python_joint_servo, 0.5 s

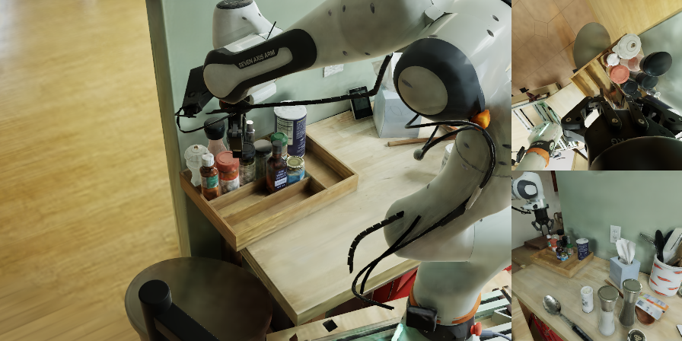R joints -16 -9 48 -129 8 126 135, 428 282 190, 2 0 -100, 95 -31 2, 36. Camera -539 495 984, 73 -19 -66, -26 -97 -1
arm.servo_j([-0.284, -0.156, 0.846, -2.258, 0.136, 2.192, 2.351])
arm.gripper.move(0.036)

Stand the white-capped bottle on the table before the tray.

arm.servo_j([-0.278, 0.061, 0.910, -2.098, -0.056, 2.165, 2.573])
arm.gripper.move(0.045)
